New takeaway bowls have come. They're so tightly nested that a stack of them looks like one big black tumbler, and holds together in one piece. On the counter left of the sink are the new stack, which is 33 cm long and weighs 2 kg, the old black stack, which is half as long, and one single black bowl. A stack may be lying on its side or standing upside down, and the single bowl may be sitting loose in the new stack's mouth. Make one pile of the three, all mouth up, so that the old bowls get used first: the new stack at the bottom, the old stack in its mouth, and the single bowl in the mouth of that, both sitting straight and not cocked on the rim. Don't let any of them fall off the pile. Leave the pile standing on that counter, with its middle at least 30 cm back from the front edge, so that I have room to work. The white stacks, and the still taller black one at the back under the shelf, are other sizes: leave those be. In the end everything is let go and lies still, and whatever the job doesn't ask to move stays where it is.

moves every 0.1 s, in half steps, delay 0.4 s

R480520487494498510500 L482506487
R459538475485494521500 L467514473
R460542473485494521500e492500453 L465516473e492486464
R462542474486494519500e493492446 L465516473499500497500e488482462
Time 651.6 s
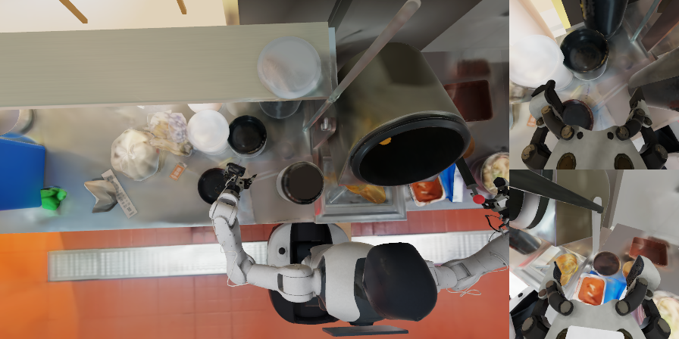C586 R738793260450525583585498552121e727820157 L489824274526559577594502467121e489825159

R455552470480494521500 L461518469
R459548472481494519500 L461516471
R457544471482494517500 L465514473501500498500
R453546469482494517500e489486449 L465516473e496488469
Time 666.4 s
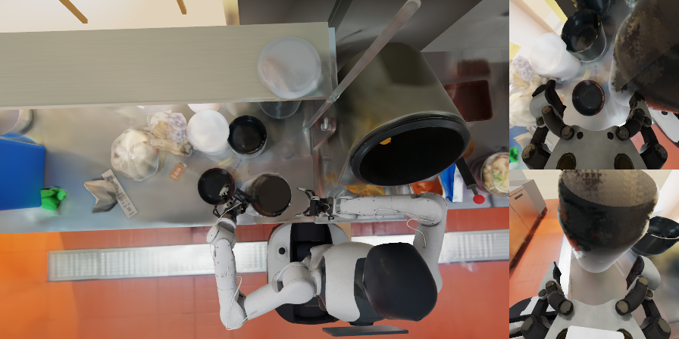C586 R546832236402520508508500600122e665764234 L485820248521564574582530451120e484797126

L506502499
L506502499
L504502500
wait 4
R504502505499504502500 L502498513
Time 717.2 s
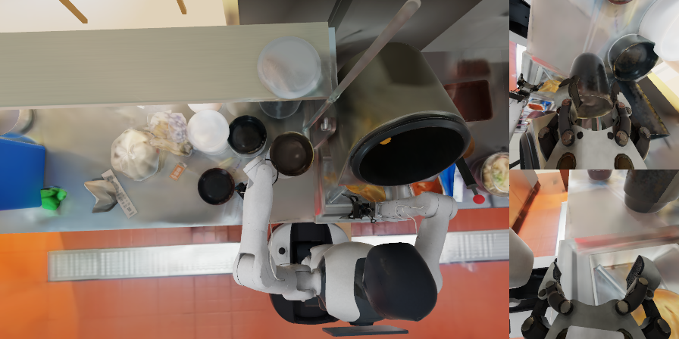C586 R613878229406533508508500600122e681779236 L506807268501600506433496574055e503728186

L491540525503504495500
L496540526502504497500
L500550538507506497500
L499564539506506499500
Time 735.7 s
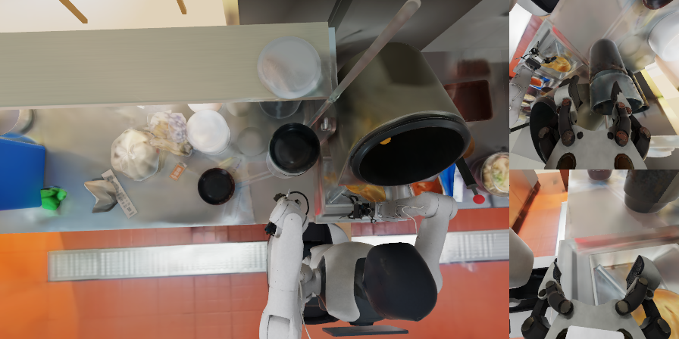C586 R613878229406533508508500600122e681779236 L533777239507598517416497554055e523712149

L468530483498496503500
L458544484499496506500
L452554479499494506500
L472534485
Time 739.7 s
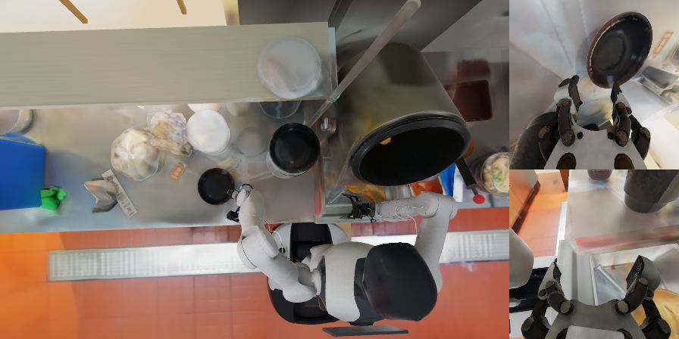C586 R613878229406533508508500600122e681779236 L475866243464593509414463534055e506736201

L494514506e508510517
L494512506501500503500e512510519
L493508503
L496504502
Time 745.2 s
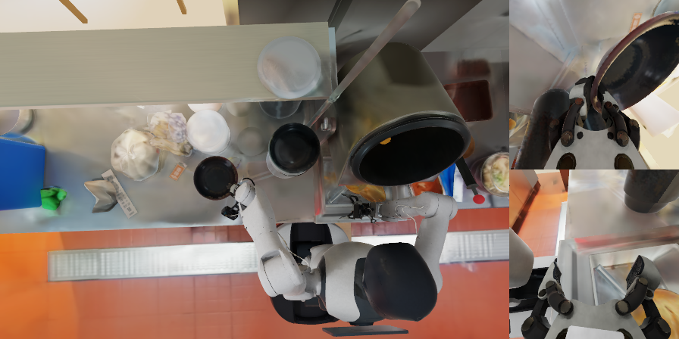C586 R613878229406533508508500600122e681779236 L476824250464592512419462545004e523716185

L541382525504514500497
L546386524503514502497
L554390526503514502497
L560394525503516502497
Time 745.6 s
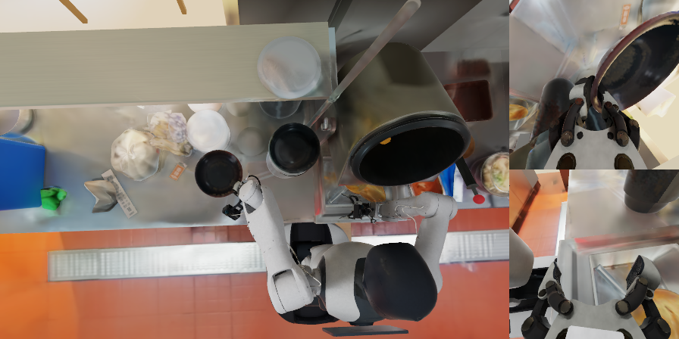C586 R613878229406533508508500600122e681779236 L482801253465592515423462551004e530711176

L572404528503518502497e504498482
L583412530503520502497e495498485
L584438528504520498497
L573458522503516499497
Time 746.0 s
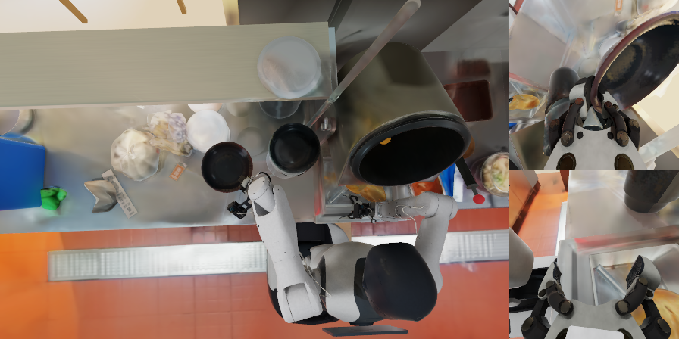C586 R613878229406533508508500600122e681779236 L492779257467592519428462558004e536709170

L567470518502514501497
L546478512502512501497e484502499
L549488512502512501497e476502501
L565494517501514498497
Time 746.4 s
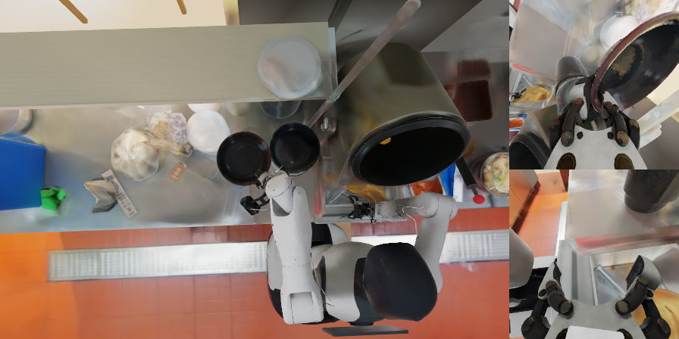C586 R613878229406533508508500600122e681779236 L507764262469592524436461566004e537709168

L576492519500516500497
L551494513500510500497
L552500511502510501497
L563506513502512501497e499502509
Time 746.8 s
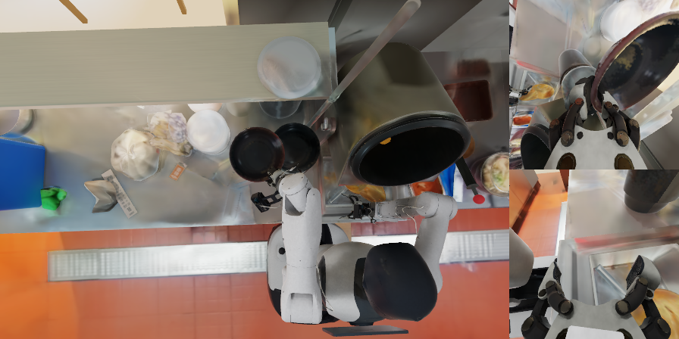C586 R613878229406533508508500600122e681779236 L518761265471592527442460571004e537709168

L573510515500514500497e500502514
L552510511498512499497
L541506509500508500497
L540506508500508500497
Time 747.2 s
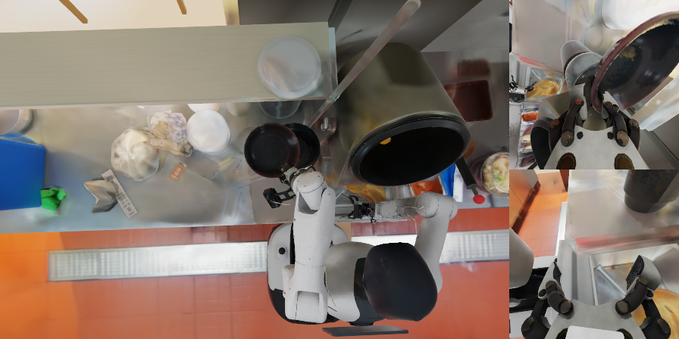C586 R613878229406533508508500600122e681779236 L530760268473591530448460575004e540709170

L538506507500508500497
L531506507500506500497
L526504507e494502510
L520502505502504501497e490502508
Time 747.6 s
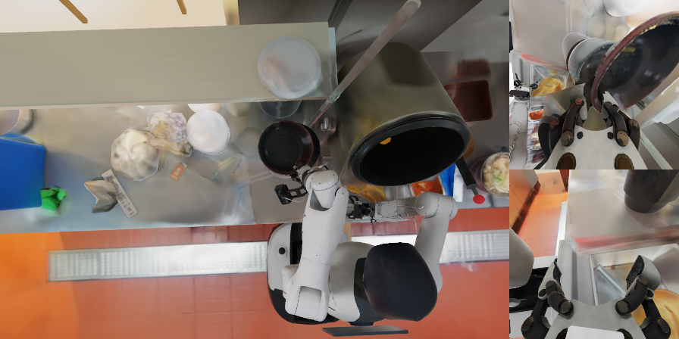C586 R613878229406533508508500600122e681779236 L541762270475592531454460579004e541709172

L517502503
L515502502500504500497
L515504502
L517504503
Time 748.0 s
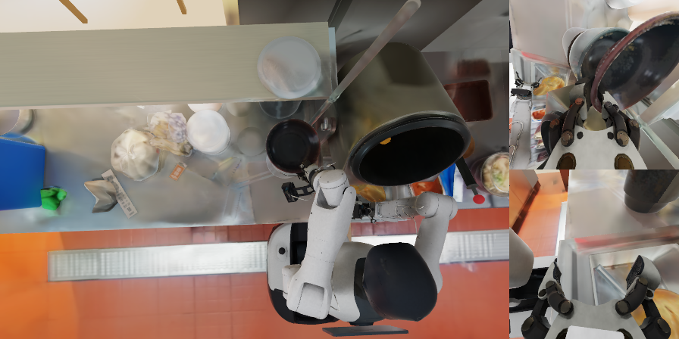C586 R613878229406533508508500600122e681779236 L546763271475591532457460581004e542709174

L514502504501502498497
L508500503
hold
hold
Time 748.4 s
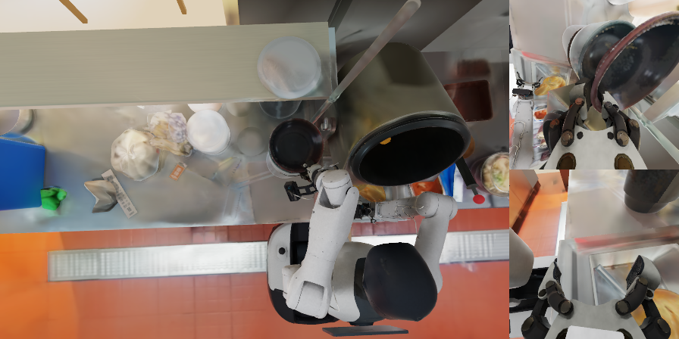C586 R613878229406533508508500600122e681779236 L549764271476591533458460582004e542709174

hold
L500516500
L497534501
L497528498
L497524498
L496526500
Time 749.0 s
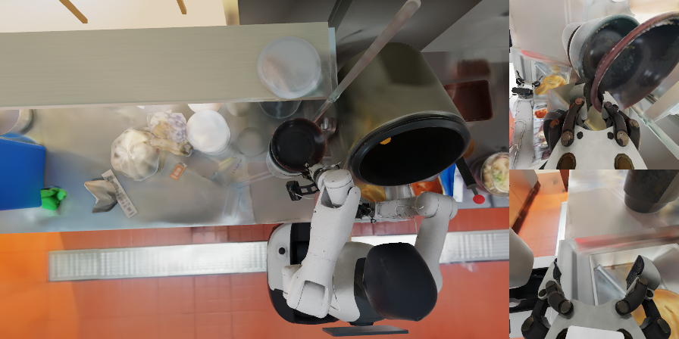C586 R613878229406533508508500600122e681779236 L550764272477591533459460582004e543709174

L495528497e482502506
L495518497e480502506
L499516497
L500514500
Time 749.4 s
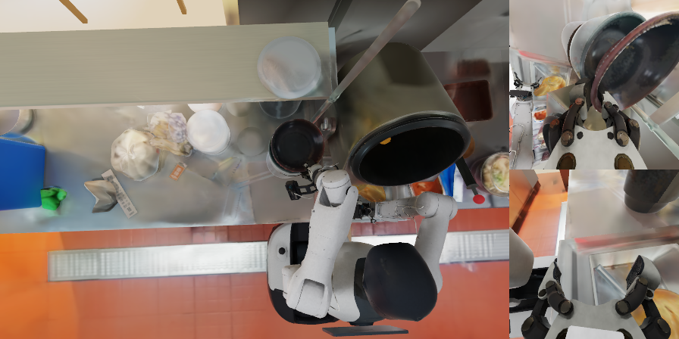C586 R613878229406533508508500600122e681779236 L550770272477591534459459582004e542709175

L500516500
L498516499
L498516499
L497516498
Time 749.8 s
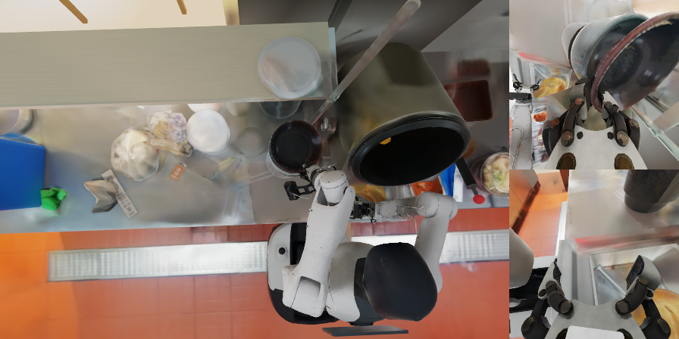C586 R613878229406533508508500600122e681779236 L550773272477591534459460582004e540710175

L497512498
L497506498
hold
hold
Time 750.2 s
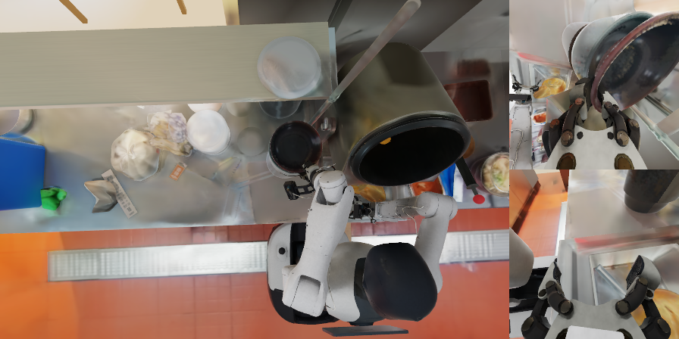C586 R613878229406533508508500600122e681779236 L550776272477591534459460582004e540710175

hold
L497500501500498500529
L497498501500498500529
L500496500500500500522
L502498497500502500506
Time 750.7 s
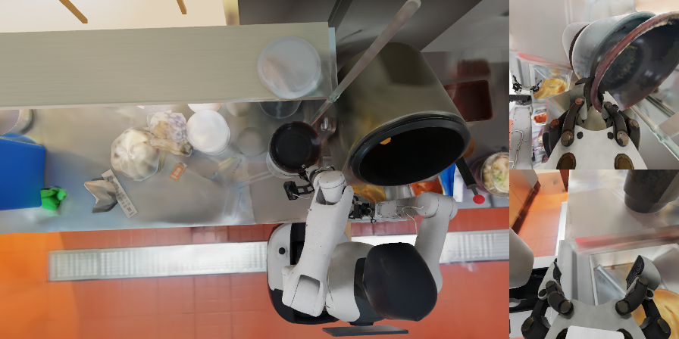C586 R613878229406533508508500600122e681779236 L550777272477591534459460582004e539710175

L508482491
L512464484
L518450483
L520450482
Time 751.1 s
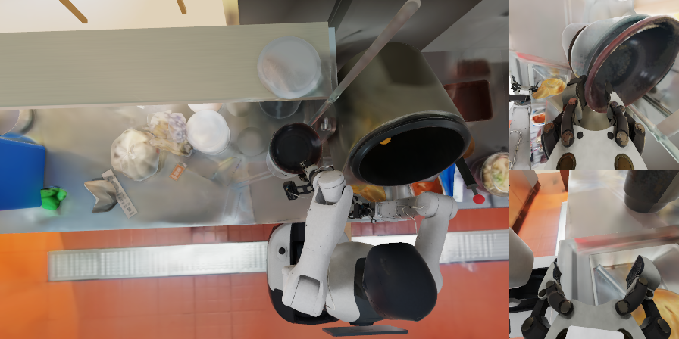C586 R613878229406533508508500600122e681779236 L549777272477591534459459581030e539710175

L528464463
L532478445
L528488451
L526490450
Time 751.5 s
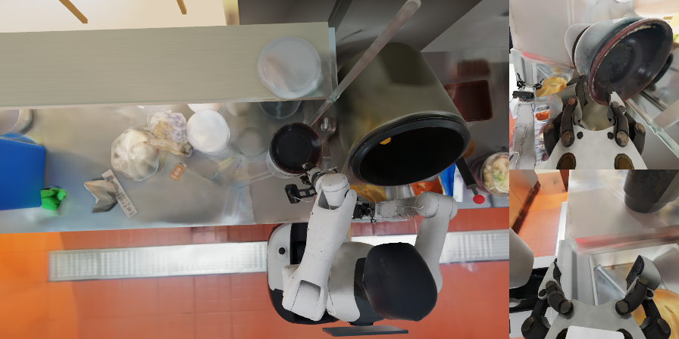C586 R613878229406533508508500600122e681779236 L551770268477592533459460582031e540709172

L528492444
L527492449
L518494471e524500468
L515496476e529500473
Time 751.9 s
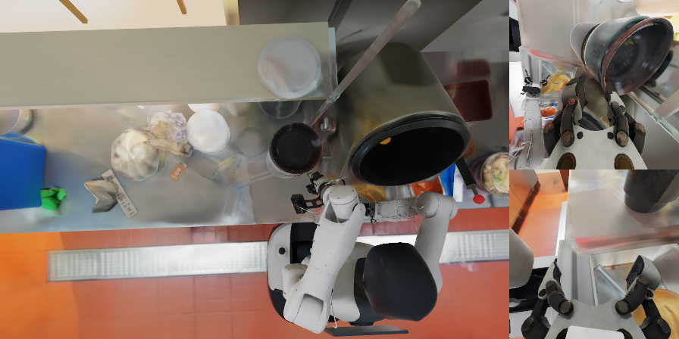C586 R613878229406533508508500600122e681779236 L555767259477591533458460582031e541708164

L511496474
L511496474
L511496479
L511496483
